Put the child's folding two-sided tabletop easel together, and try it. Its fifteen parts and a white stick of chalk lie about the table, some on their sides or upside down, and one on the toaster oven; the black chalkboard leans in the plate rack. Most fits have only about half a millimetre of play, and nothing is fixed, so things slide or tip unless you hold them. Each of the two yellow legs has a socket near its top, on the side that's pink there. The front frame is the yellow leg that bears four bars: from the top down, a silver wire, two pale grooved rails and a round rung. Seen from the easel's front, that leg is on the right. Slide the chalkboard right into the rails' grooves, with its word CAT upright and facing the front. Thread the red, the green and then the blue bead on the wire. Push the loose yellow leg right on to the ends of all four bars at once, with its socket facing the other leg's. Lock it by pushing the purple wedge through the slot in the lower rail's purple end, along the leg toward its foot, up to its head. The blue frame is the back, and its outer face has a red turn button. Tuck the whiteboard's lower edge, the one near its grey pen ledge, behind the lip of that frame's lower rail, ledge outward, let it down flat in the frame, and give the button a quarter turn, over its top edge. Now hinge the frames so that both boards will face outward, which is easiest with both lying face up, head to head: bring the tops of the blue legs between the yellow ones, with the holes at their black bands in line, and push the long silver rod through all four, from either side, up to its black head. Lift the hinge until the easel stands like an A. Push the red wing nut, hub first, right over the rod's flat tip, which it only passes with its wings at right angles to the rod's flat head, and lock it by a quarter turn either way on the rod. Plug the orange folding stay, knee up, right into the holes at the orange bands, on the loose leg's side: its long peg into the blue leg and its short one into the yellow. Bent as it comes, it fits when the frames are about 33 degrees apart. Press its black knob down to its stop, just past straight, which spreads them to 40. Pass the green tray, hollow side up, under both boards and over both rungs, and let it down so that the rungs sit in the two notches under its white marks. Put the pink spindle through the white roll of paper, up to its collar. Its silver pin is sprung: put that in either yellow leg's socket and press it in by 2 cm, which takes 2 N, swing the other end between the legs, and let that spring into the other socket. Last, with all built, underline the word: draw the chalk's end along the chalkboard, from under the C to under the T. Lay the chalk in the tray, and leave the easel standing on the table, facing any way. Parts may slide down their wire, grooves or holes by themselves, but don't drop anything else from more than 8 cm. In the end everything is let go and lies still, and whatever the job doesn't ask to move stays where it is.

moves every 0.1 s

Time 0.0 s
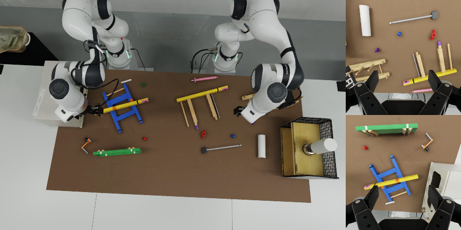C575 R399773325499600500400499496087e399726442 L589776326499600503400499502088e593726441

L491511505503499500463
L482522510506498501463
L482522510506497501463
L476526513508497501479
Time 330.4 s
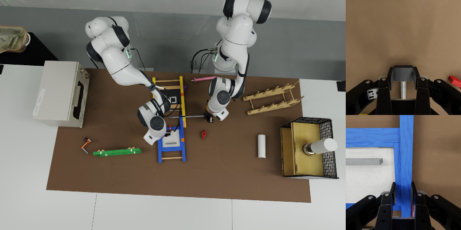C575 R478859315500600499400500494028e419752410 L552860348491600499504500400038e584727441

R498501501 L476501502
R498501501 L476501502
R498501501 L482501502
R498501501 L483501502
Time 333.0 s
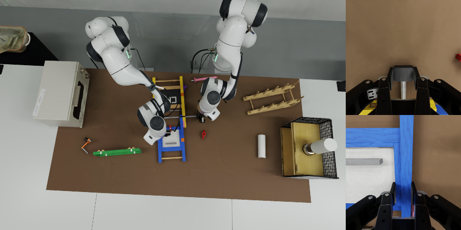C575 R478859315500600499400500494028e419752410 L540860348490599499506500400038e580728439

R498501501 L488500500
R498501501 L488500500
R499501501 L488500499
R499501501 L488500499
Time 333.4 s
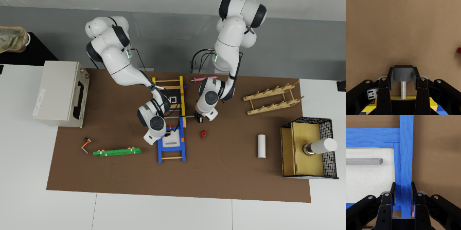C575 R478859315500600499400500494028e419752410 L537860348490599499506500400038e579728439

R499501501 L487500499
R499501501 L487501499
R499501501 L487501499
R499501500 L488501499
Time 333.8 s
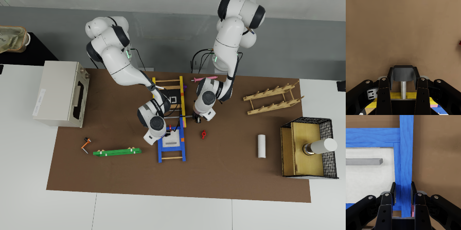C575 R478859315500600499400500494028e419752410 L533860348490599499506500400038e578729438

R499501500 L488501499
L488501499
L488500499
L486500498
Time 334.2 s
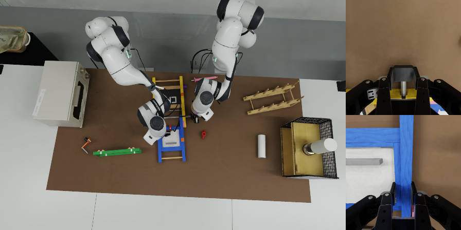C575 R478859315500600499400500494028e419752410 L530860348490599499506500400038e577729437

L487500498
L486500498
L486500498
L486500498
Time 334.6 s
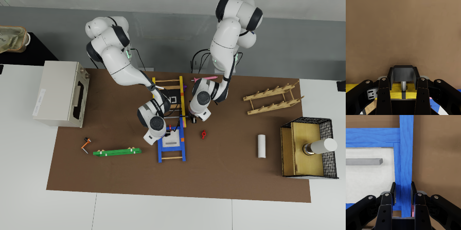C575 R478859315500600499400500494028e419752410 L527860347490599499506500400038e575730437

L487500498
L489500498
L489500498
L489500498
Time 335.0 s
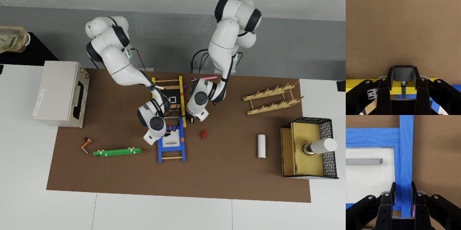C575 R478859315500600499400500494028e419752410 L523860347490599499506500400038e574730436

L490500498
L493500499
L496500499
L497500499
L497500499
L497500499
L497500499
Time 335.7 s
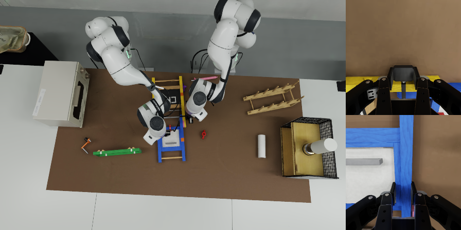C575 R478859315500600499400500494028e419752410 L522860347490599500506500400038e573731436

L497500499
L497500499
L497500499
L498500498
L498500499
L499500499
L499500499
L499500499
L499500499
L499500499
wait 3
